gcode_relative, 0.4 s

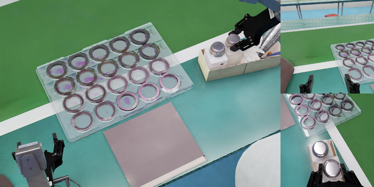R 544 -340 101, 27 55 -79, 90 -44 0, 39. L 465 230 138, 95 -15 -27, -16 -99 -1, 70. Camera 12 196 996, 47 -23 -85, -43 -90 0

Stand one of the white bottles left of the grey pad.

T1 G91 G1 X-0.9 Y0.2 Z36.8 A-0.2 B0.4 C-0.1 S32.0
T2 G91 G1 X-4.5 Y7.2 Z4.8 A2.7 B4.7 C-6.5 S70.2
